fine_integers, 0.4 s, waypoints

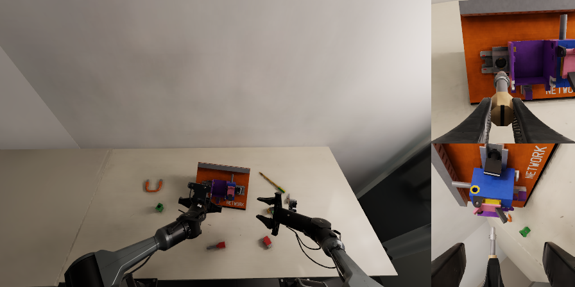R 268 -168 183, 53 72 -45, -68 5 -73, 69. L 303 63 200, 72 -13 -68, -20 -98 -2, 20. Camera -52 34 926, 67 -2 -74, -1 -100 2
26766,-16828,18337,-16515,11979,-127,6939,30303,6323,20024,28111,-3029,12256,1966

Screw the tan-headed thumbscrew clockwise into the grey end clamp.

26475,-17665,18352,-16046,12173,-427,6964,32527,5736,19388,26209,6358,9512,0
